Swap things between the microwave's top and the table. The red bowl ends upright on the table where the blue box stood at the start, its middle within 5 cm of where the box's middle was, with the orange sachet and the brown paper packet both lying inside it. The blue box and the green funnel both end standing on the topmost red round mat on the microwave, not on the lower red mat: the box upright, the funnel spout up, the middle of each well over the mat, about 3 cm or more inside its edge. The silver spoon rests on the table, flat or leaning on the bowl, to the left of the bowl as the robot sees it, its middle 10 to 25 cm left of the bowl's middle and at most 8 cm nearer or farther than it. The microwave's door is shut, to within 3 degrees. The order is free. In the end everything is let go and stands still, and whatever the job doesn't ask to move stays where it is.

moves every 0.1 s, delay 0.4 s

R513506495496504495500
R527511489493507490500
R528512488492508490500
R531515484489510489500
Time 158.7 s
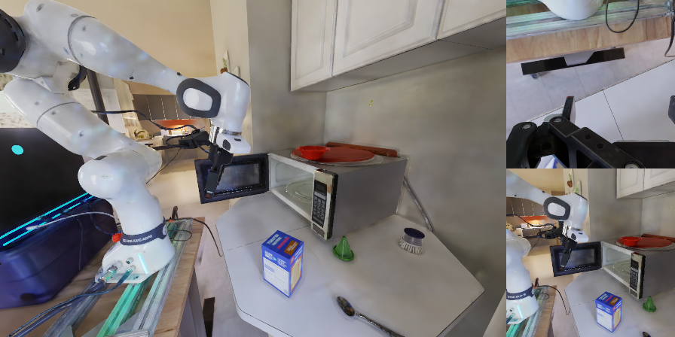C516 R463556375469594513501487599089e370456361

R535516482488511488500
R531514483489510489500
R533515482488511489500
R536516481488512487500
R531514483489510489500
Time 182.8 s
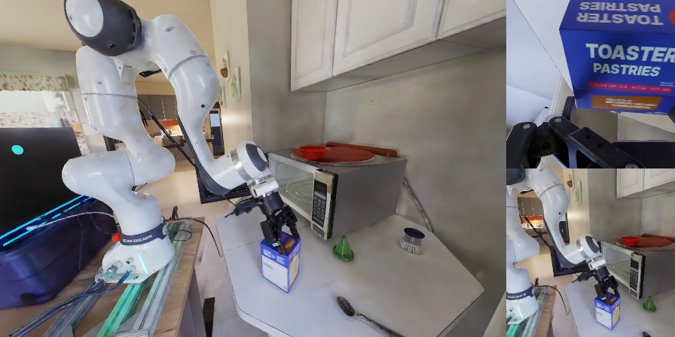C516 R526591348540582458562510578089e430451362

R498508498504501497500
R499510500505501497500
R500509500504501498500
R500508500503501500500
R500507500
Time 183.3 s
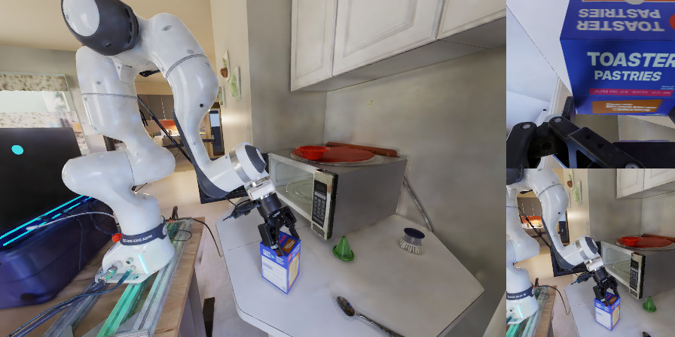C516 R525592348543581461563504577089e430451361

R501505499
R501505499
R501504499
R502504499
R502504499
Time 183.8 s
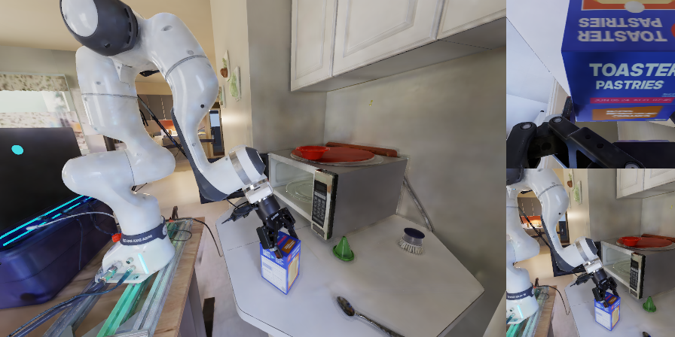C516 R525593348545581462564501577089e430451360

R502504499
R502504499
R502504499
R502503499
R502503499
R502502500
R502501500
R502500501
R502500501
R502499501
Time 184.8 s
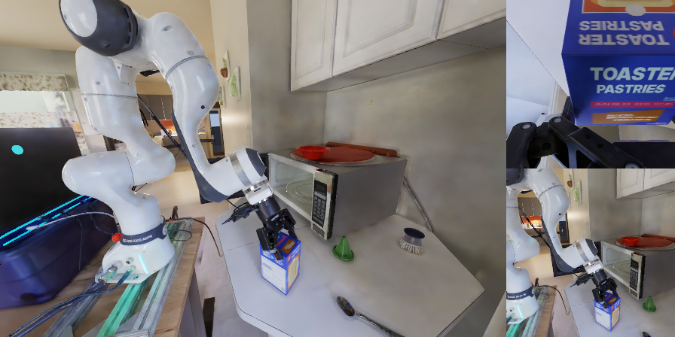C516 R525594348544582463564500577089e431451359

R502499500
R502499500
R502499500
R502499501
R502499501500500499460
R502499501500500499460
R502499501500500499460
R502500502500500500460
R502500502500500500460
R502500502500500500460
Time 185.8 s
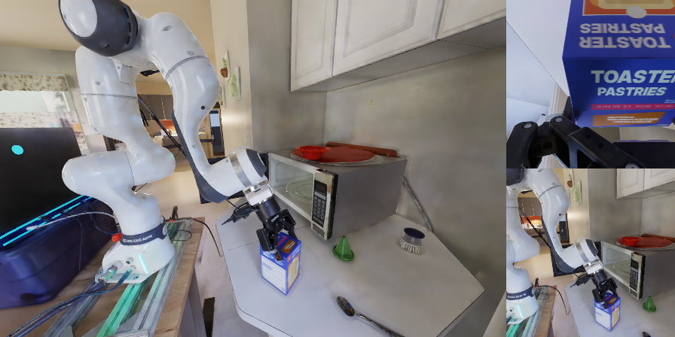C516 R525594348544582463564500577087e431451359

R502500502
R502500502
R502500502
R502500502
R502484502
R502468503
R502453504
R502439502498498498490
R500430500496498497490
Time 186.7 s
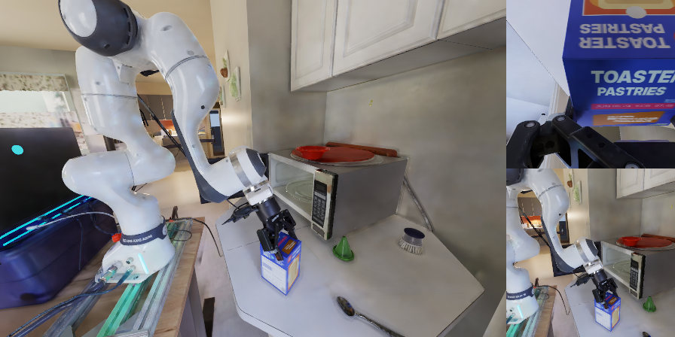C516 R525594347544582463565500576085e430451360

R497427499495498496490
R495442499494498496490
R494459501494498496490
R493475501495498497490
R495486500497499499490
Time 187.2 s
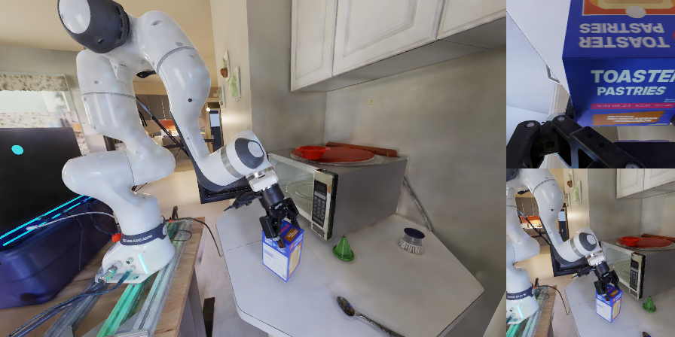C516 R527583349541585467565498576085e422449367

R497489500
R500489500
R501489501
R501489501498499499490
R501489502498498499490
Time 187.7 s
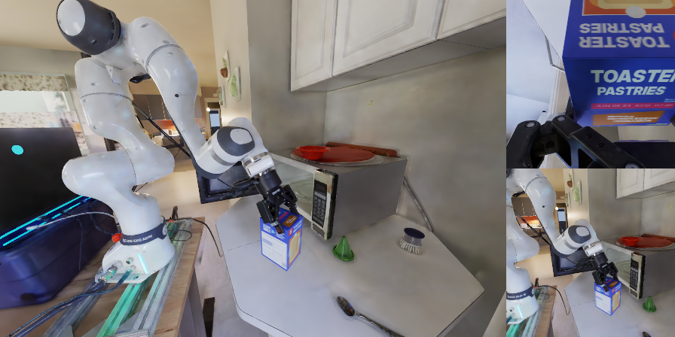C516 R525573349543583464565499576085e411448376

R501489502498498499490
R501489502
R501489502
R501489502
R501489501
R500491500
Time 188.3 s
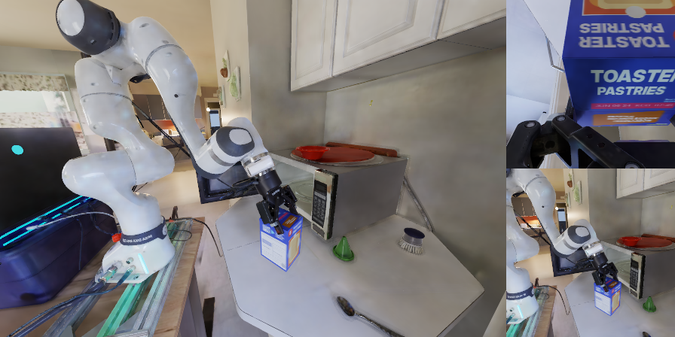C516 R525573348543583465565499576085e411448376

R499494499
R498497499
R498499499
hold
hold
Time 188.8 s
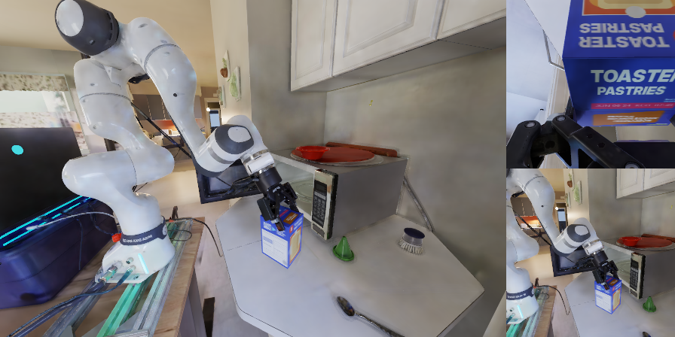C516 R526571349544582465564499577085e410448377

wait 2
R504487508499498500490
R507476518499495500490
R510465526499492499490
R510459529498491499490
R509456529497491500490
R509456529497491501490
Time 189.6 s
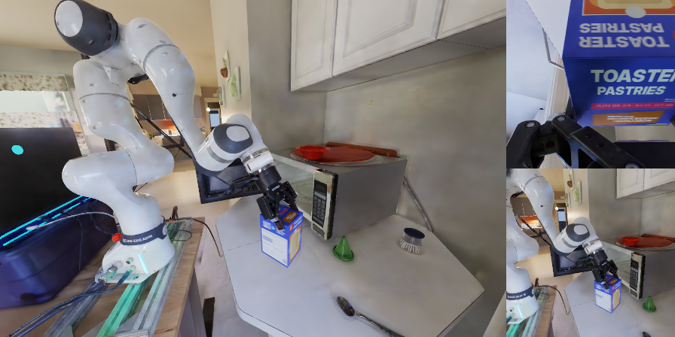C516 R526570350545582465563499578085e407448378

R512451533497489501490
R516446537498488502490
R519441540498487502490
R520439542498486502490
R520439544498486502490
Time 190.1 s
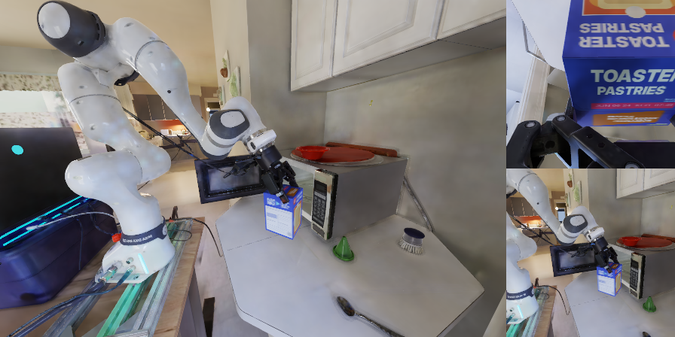C516 R530555363551582472552497585085e396449378

R520441546498486503490
R517445550498485503490
R516448554498485503490
R511459551498486503490
R508469546498488504490
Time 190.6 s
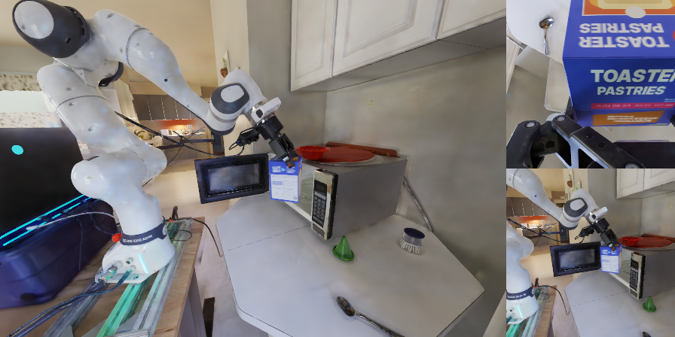C516 R535532380556580481535497594085e388449374

R506476542498489504490
R507485530499493504490
R506489532499493504490
R505491535498493504490
R503491542498491504490
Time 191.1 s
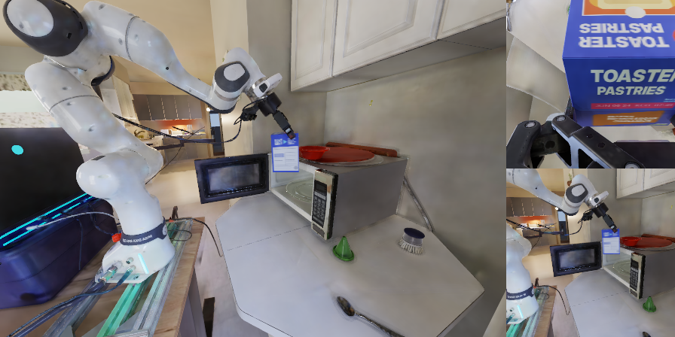C516 R537514400560580492516498599085e386450370

R504493536498493504490
R502494538499493504490
R500496540498493503490
R498497545498492503490
R500499537498494503490
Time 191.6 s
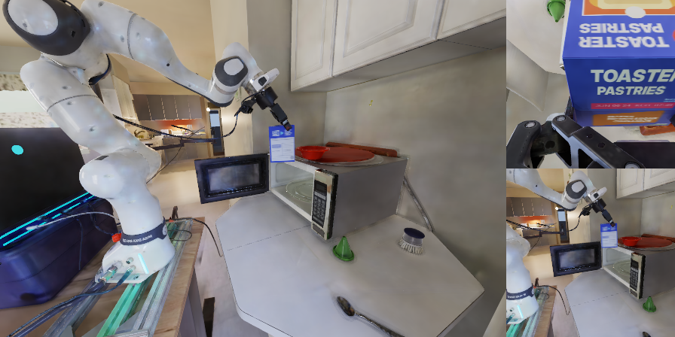C516 R536508413560580499505498600085e387449369

R498500538498494504490
R498501540498493504490
R496501545498492504490
R499501538499494504490
R498501539499494504490
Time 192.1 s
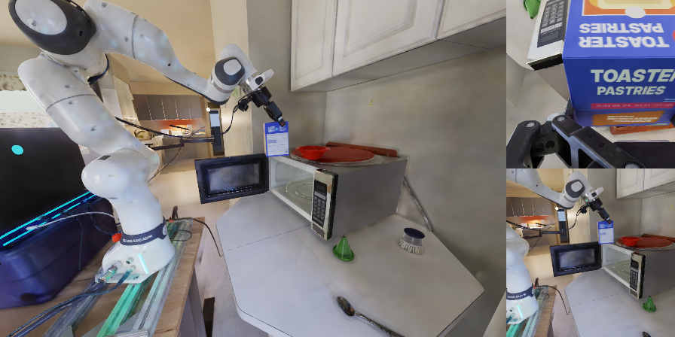C516 R532505428560580505494498600085e388449369

R498501541498494503490
R496501546498493503490
R498502539498494503490
R501502540498493504490
R504502543499492504490
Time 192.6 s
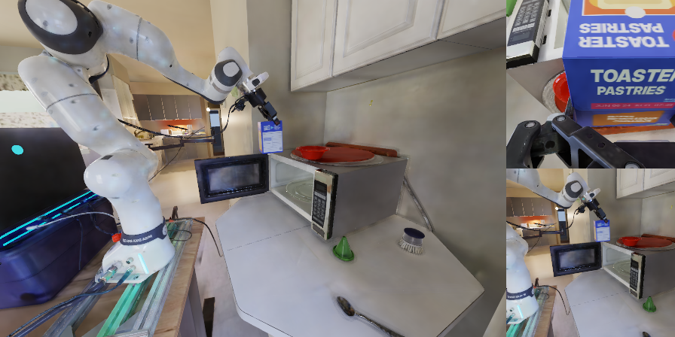C516 R527504442559580511484498599085e389449369

R506502548499491504490
R508503541499493503490
R520503539499493503490
R532504538499494503490
R537503533499495503490
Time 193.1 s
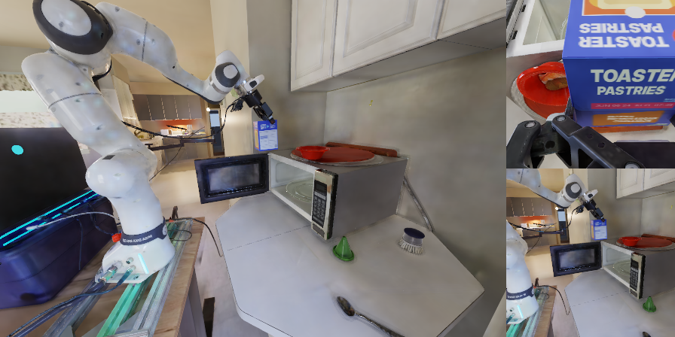C516 R523503456558580517474499596085e393448371

R547504531499495502490
R555505527498495502490
R553505523498496501490
R558505520498496501490
R561506517499497501490
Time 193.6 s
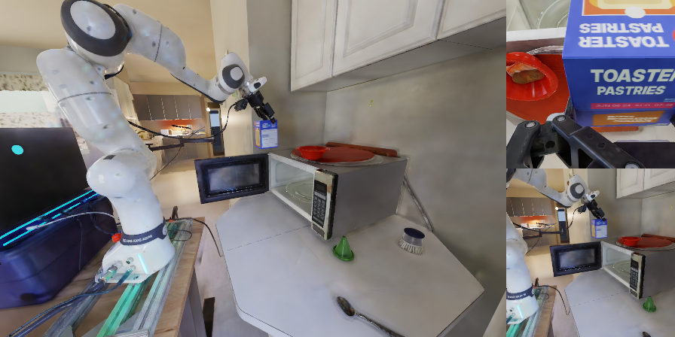C516 R526502468555581522465498594085e402448374

R556505515499497501490
R559505514499497501490
R561506514499497501490
R553506511
R556507511498498501490
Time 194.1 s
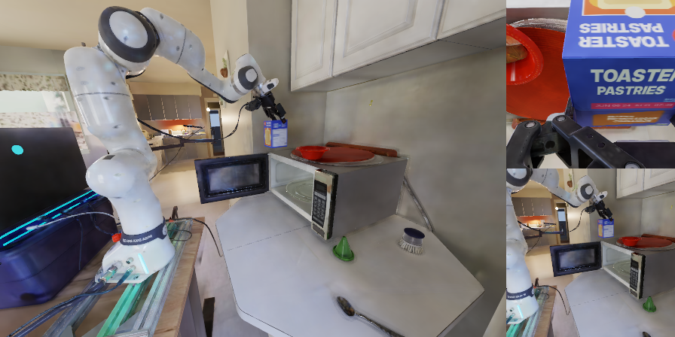C516 R539503474553581525459499591085e416449378

R558508511498498501490
R560508511498498501490
R561508511498498502490
R550509508
R546511508499499502490
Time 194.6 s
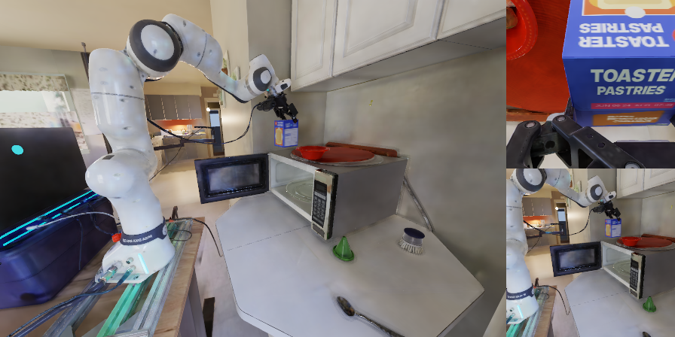C516 R554503478552581528455499589085e430452382

R542512508
R539512507498499501490
R535514507
R531516506
R528517504
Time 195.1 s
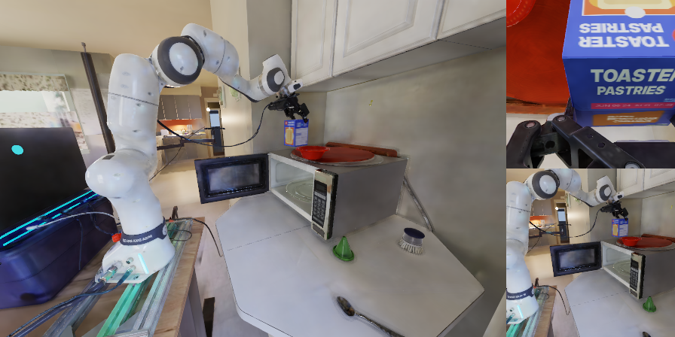C516 R567503481551581530451499587085e442458385

R525517503
R522515501
R521516500498502501490
R520516500498502501490
R520518499498502501490
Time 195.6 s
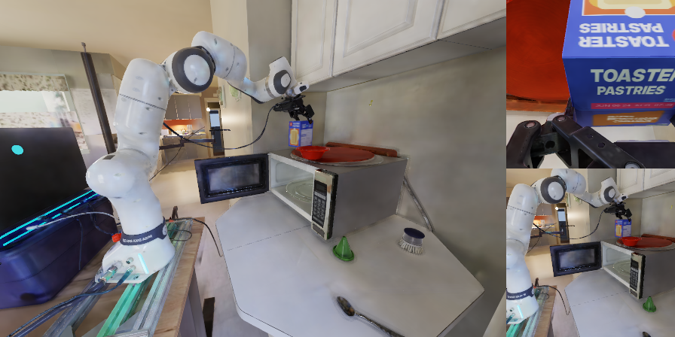C516 R574505484550581531449499586085e449462388

R519516499498502501490
R518514499498502501490
R517512498
R516511498
R516511497498503501490
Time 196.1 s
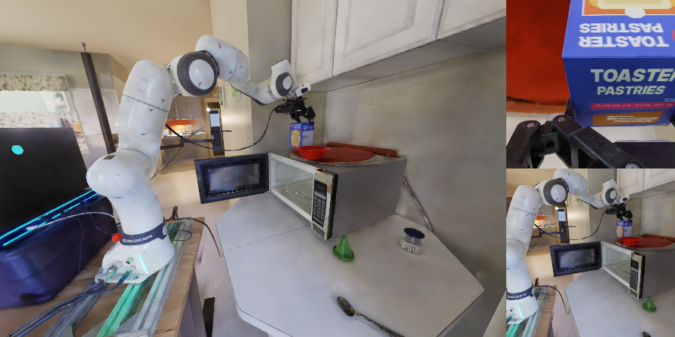C516 R576507485550581531449499586085e451464389

R516511497498503501490
R516511497498503501490
R515511497498502501490
R515512497498502501490
R515512496498502501490
R515512496498503501490
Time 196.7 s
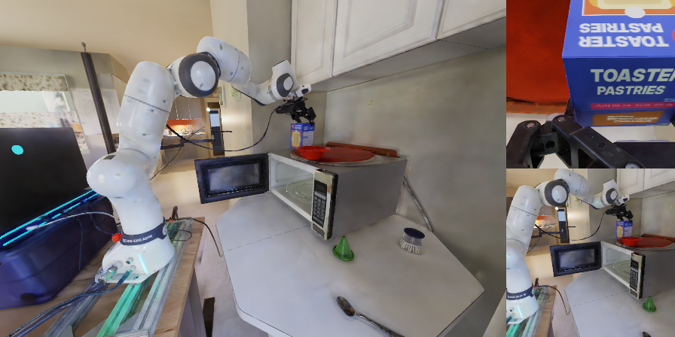C516 R576507485550581531449498586085e452465389

R515512496498503501490
R515512496498503501490
R515512497498503501490
R515512497498503501490
R514510498
R512507499
R510505499
R510504499
R509504498
R510505498
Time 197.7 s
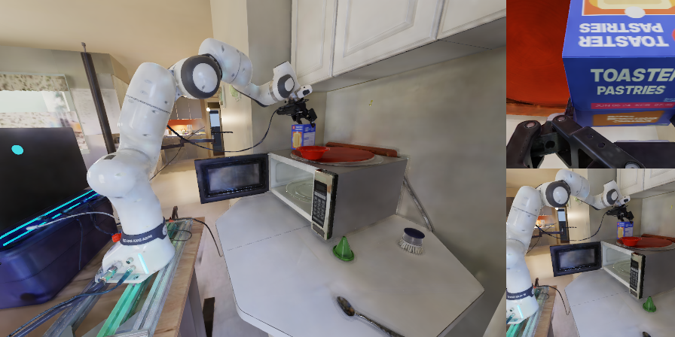C516 R578509485549582530449500586085e453466389

R510505498
R510505498
R510505498
R510505498
R510505498
R509505498
R506504500
R503502501
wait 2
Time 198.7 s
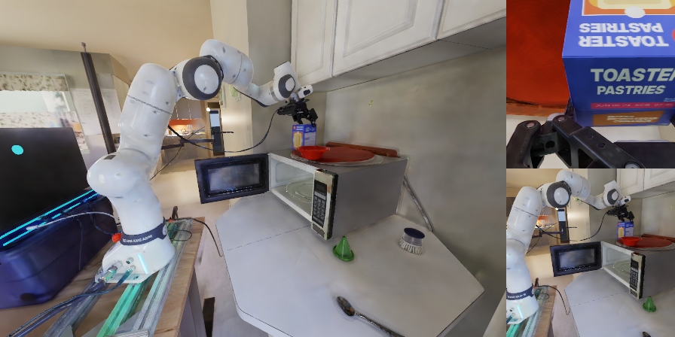C516 R579510484550582529450500586085e454466390

hold
hold
hold
hold
hold
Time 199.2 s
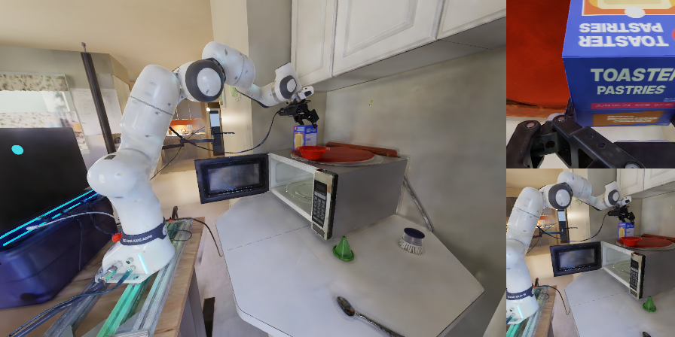C516 R580511484550582529450500587085e455468390

R500503499
R500507499
R500509499
R500510500
R499509500
R499507500
R499504500
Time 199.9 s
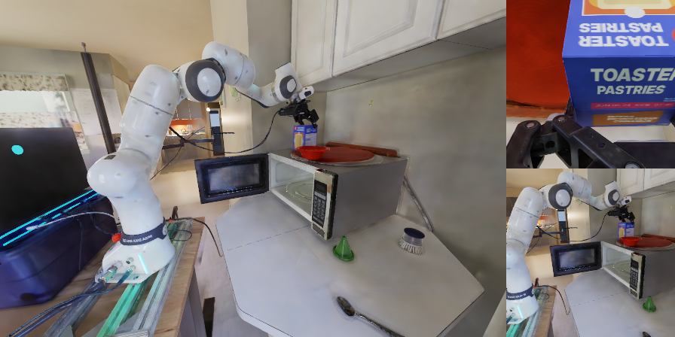C516 R580511484550582528451500587085e455468391

R499503500
R498502500501499499514
R498502500
R498502500
R498502500
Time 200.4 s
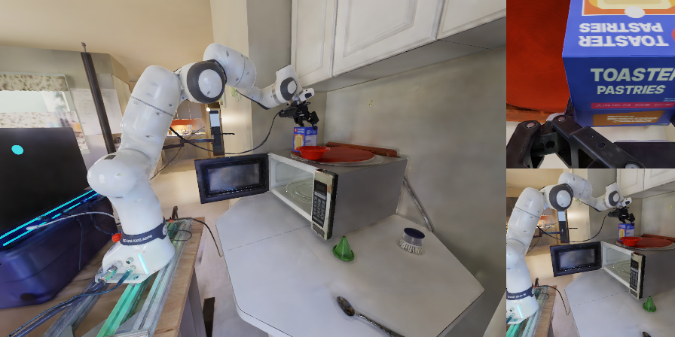C516 R581513484549583528451500587085e456468391

R498503499
R498503499
R498503498
R497504498
R497504497
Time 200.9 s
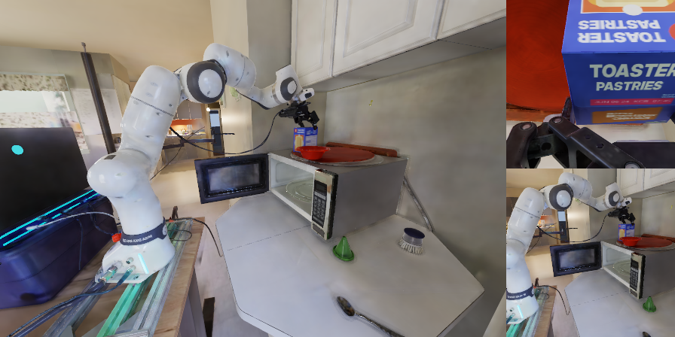C516 R581513485549582528451499587089e456468391

R497505497
R497503497
R496501497
R496499497
R496496497
R496494497
R497493497
R497491497
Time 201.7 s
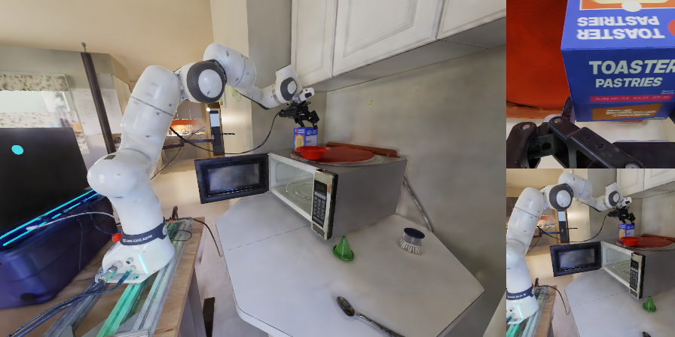C516 R581512485550582529451499587089e456468391

R496492497
R496493497
R495493498499499503500
R495496498498499503500
R494500499498499503500
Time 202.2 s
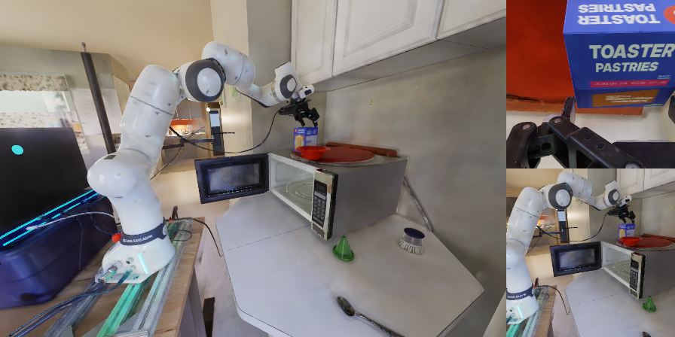C516 R581508485552580529451499587089e455468391

R494504500498498503500
R494506499499498503500
R495507499499499503500
R495507499499499503500
R495507499499499503500
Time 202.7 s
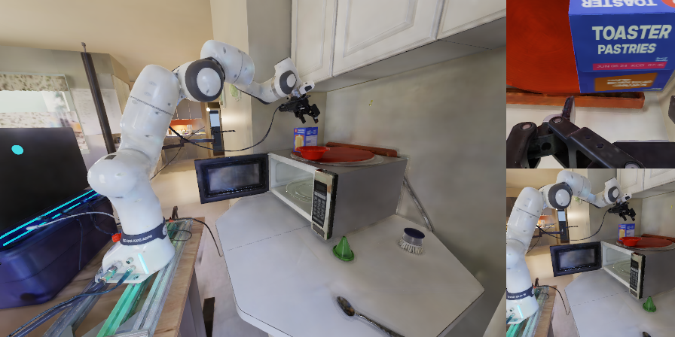C516 R582504484552580529452500588089e455467391

R495507499499499503500
R495507499499499503500
R495506499499498503500
R496505500499498502500
R497503500
R498503500
R498503500
R498502500
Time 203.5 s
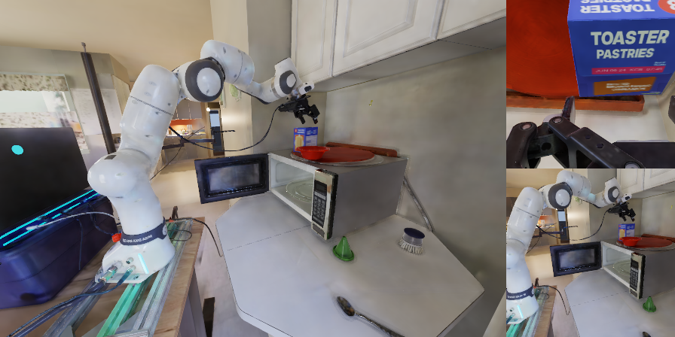C516 R581505484551581529452499588089e455467391

R498502500
R498502500
R498502500
R498502500
R498502500
R499502500
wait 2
R495495487501501503500
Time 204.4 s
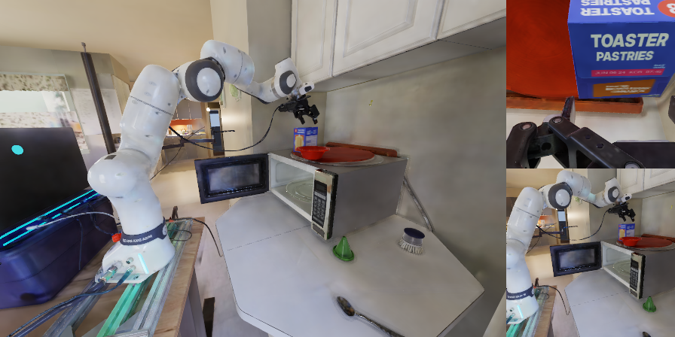C516 R580505484550582529451500587089e455467391

R491489474502501505500
R489483463502501506500
R489485453502501507500
R488491448503502508500
R489498447503502509500
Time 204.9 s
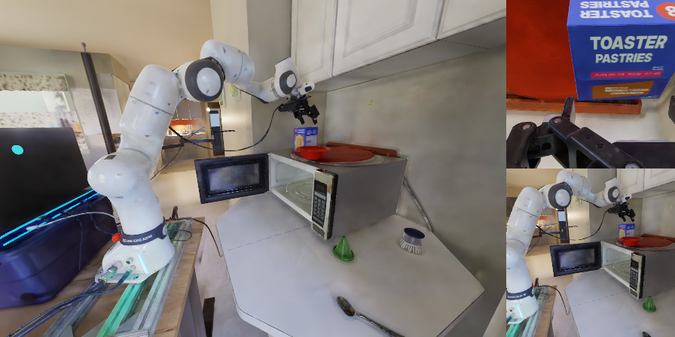C516 R580505484549582529451498587089e454467390

R490502459502502507500
R491507460502502507495
R490510460502502508495
R490513455503502509500
R492510461502502507500
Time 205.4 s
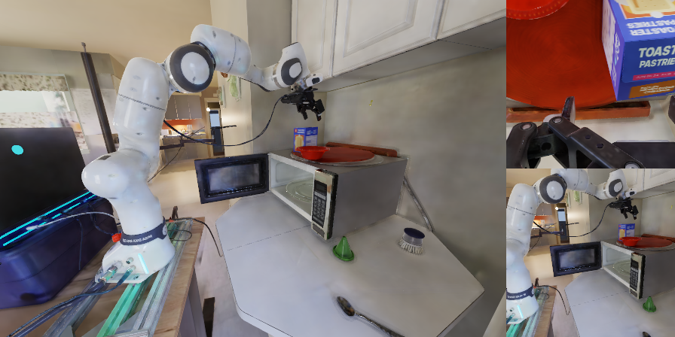C516 R578501468541585533453489588089e451462383

R493513460502502507487
R492517461503502508487
R491521458503502509489
R493518464502502507500
R494519463502502507487
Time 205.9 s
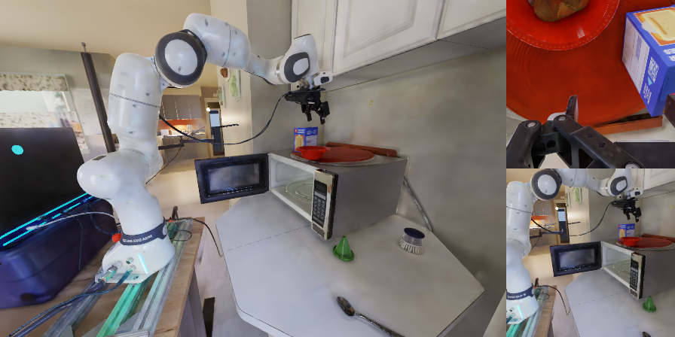C516 R577504453533588536456481588083e448459378

R493521462502502508487
R493523460503503508489
R494520464502503507500
R495518467502503506486
R494515471501502505487
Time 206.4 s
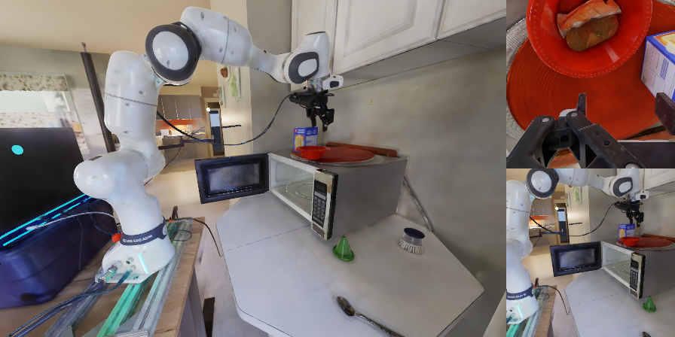C516 R576510441523589539459472587064e447458373

R495513475501502505490
R496512477501502504500
R497510480501502503500
R498509482500502503500
R498508484500502502500
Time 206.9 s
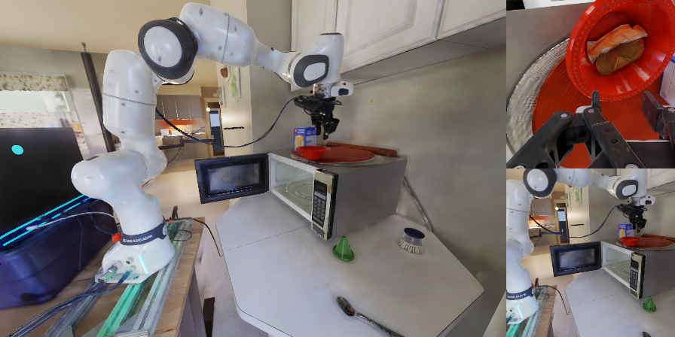C516 R575518430516589542463466586045e448458370

R498508485500502502500
R499508486500502502500
R499508485500502502500
R499506487500502502500
R500505490
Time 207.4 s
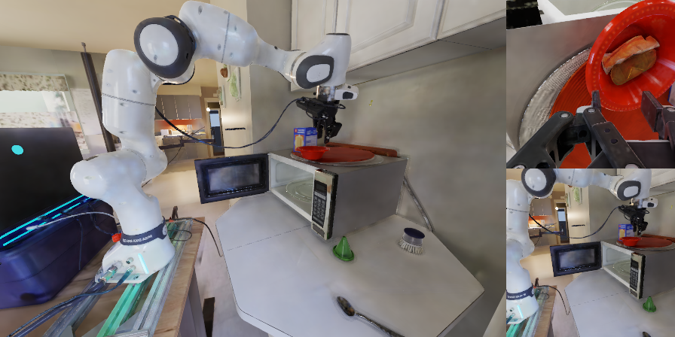C516 R574520425513589544465463586045e448458369

R500504492
R501503493
R501503494
R501503494
R501503494
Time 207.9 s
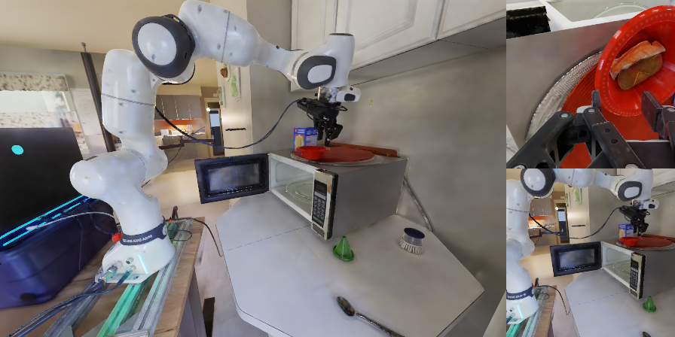C516 R573522422511589544466462586045e448458368

R501503494
R501503494
R501502495
R501501497
hold
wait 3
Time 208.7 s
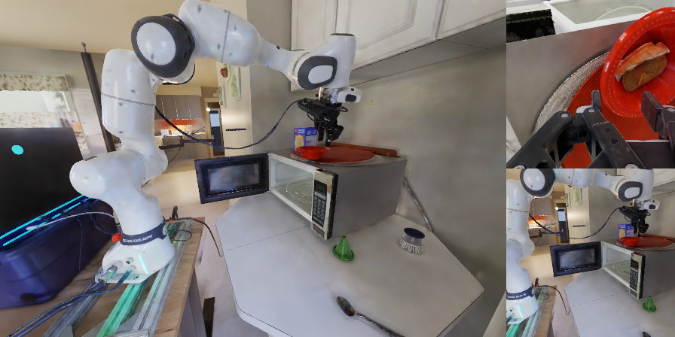C516 R573523421511589544467462586045e448458368

R497512500
R494524500
R496530503
R498530507
R500522509
R502516510
R503511509
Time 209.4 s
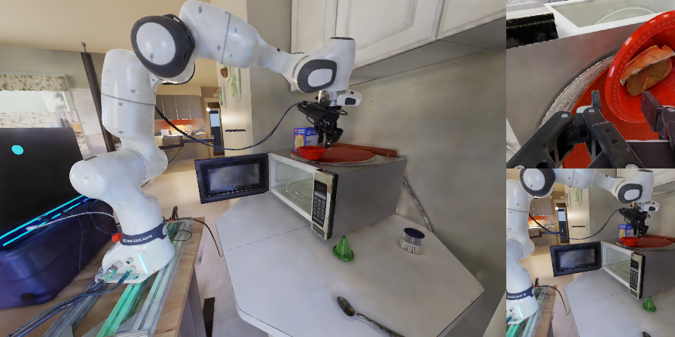C516 R573526421510589544468462587045e448458367

R504508508
R504505506501499498460
R504503505501499498460
R504502505501499498460
R504501505501499499468
